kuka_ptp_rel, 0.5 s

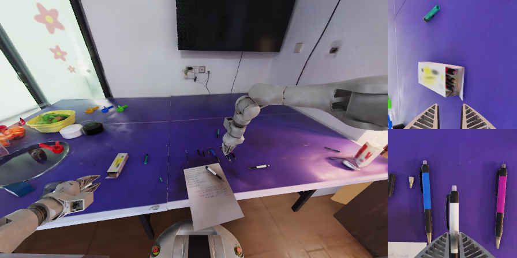R joints 21 -39 -106 -77 132 -54 -38, 468 -168 69, 24 6 -97, 26 -96 0, 9. L joints 144 52 -36 -124 29 10 -5, 271 478 69, 85 3 -53, -53 -2 -85, 26. Base. Camera -113 27 610, 84 0 -55, 0 -100 1

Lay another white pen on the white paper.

R: PTP_REL {A1 0.11, A2 -3.65, A3 0.00, A4 -13.88, A5 -3.21, A6 0.27, A7 -0.01}
R: GRIP(0.0)
L: GRIP(28.0)
